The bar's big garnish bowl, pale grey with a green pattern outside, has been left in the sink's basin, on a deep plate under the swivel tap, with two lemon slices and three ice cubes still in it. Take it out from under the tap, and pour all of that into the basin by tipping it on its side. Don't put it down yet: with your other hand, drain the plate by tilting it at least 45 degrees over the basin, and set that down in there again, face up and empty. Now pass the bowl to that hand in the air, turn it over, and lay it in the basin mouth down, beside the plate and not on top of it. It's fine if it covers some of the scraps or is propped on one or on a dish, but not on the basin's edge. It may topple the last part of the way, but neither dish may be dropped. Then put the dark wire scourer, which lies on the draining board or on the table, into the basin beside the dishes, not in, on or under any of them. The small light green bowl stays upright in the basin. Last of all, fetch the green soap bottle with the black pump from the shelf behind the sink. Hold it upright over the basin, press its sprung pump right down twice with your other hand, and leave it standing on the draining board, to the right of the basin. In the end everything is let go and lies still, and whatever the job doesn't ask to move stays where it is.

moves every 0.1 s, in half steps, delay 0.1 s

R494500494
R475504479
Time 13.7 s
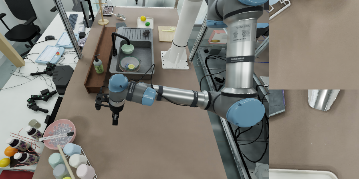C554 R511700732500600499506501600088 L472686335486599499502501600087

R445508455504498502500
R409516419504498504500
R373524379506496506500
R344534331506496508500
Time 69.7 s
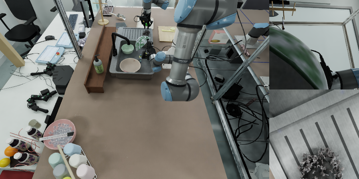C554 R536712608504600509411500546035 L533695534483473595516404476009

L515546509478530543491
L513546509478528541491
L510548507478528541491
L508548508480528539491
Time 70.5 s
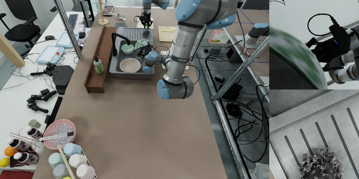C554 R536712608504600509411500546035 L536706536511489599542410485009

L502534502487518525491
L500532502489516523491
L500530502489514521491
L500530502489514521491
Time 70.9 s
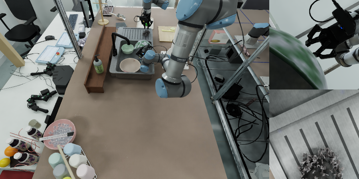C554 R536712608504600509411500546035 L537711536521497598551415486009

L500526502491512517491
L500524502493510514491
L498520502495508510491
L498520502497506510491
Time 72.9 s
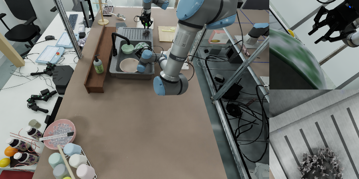C554 R536712608504600509411500546035 L537719536528505596559421487009

L500510500
L500510500
L500508500
L500506500
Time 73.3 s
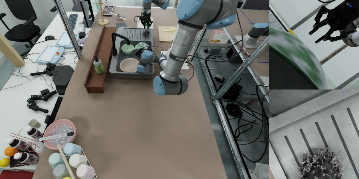C554 R536712608504600509411500546035 L537720536528505596559421487009

L500506500
L500506500
L500506500
L500504498
L500504498
L500504498
L500504498
L500504498
L500504498
L500504498
L500504498
L500504498498500500521
L500502498498500500521
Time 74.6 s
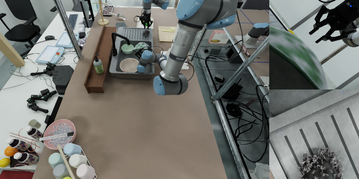C554 R536712608504600509411500546035 L537720537528505596559421486009

L500504498496500502521
L500502498496500502521
L500504494484502507517
L499506490471502510500
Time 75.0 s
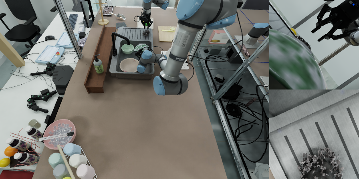C554 R536712608504600509411500546035 L537721536528507596560421488030

L499512486457500515500
L497516480447500517500
L497518476441500517500
L496518474437500518500
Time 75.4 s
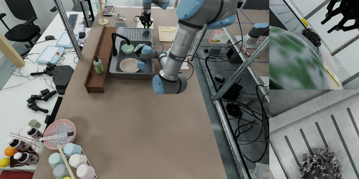C554 R536712608504600509411500546035 L537724534527527592564424503030

L498520468441500517500
L498520464445500517500
L498516466455500515500
L498516464469500510500
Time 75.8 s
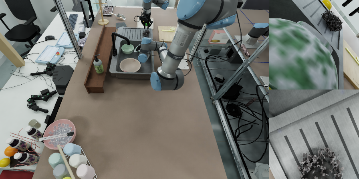C554 R536712608504600509411500546035 L537727530525550583570431521030

L498516464482500505500
L498518462490500503500
L496520462
L498524458
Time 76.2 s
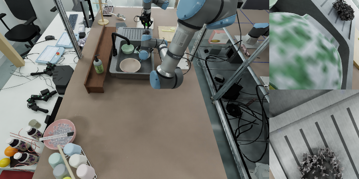C554 R536712608504600509411500546035 L537729526524557578571435526030

L498524458
L498522458
L498522460
L498518460
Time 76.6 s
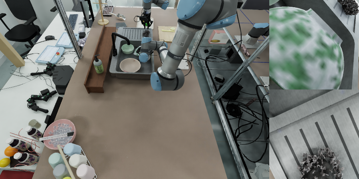C554 R536712608504600509411500546035 L537732521524558578571435527030

L496518460
L496512458
L495508456
L495502456
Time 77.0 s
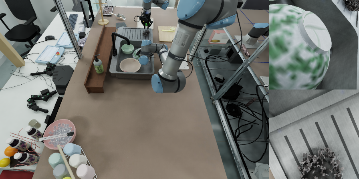C554 R536712608504600509411500546035 L537734516524558578571435527030

L496494460
L492484466
L489476475
L485466481
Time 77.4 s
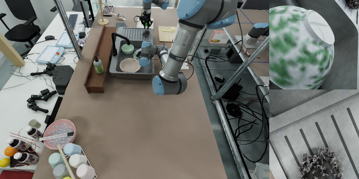C554 R536712608504600509411500546035 L537733511524558578571435527030

L483460487
L481456489
L481454491
L482454493
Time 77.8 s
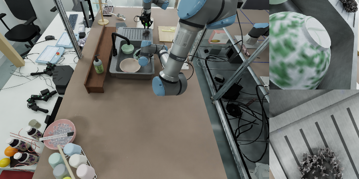C554 R536712608504600509411500546035 L535729510524558578571435527030

L482452493
L480452493
L482454493
L480454495
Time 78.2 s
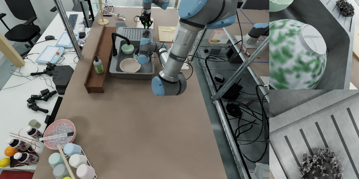C554 R536712608504600509411500546035 L534724509524558578571435527030

L482452495
L482452495
L486464497
L488474499
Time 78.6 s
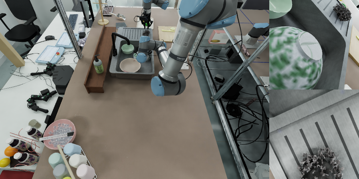C554 R536712608504600509411500546035 L531718508524558578571435527030

L492484500
L494490502
L496494502
L496496502
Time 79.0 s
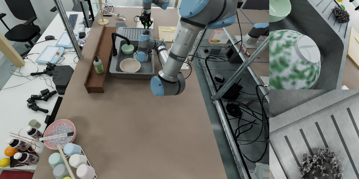C554 R536712608504600509411500546035 L531717507524558578571435527030

L498496502
hold
hold
hold
hold
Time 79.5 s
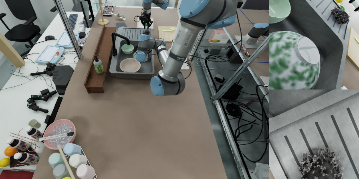C554 R536712608504600509411500546035 L530716508523558578571435527030

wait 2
L490504499500498502500
L464508496500490508500
L421512491499480518500
L371518479500466528500
L320520464498454540500
L274516443497442550500
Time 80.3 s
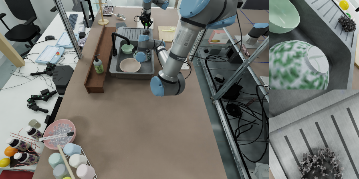C554 R536712608504600509411500546035 L520717507511559580573441533030

L239506417495434558500
L291502426495446546500
L276490403493442552500
L269478379491438557500
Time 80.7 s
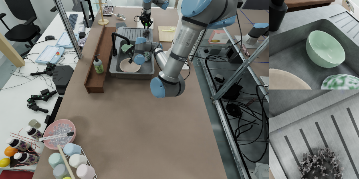C554 R536712608504600509411500546035 L492718499478559578574458552030

L316480397493450545500
L300466371491444551500
L299452349489442555500
L296438328487436559500
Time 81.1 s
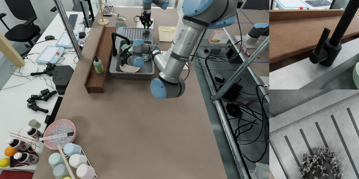C554 R536712608504600509411500546035 L471715488453554570568472568030

L342448359489450547500
L355442354489452545500
L378444361488456541500
L394446370490460537500
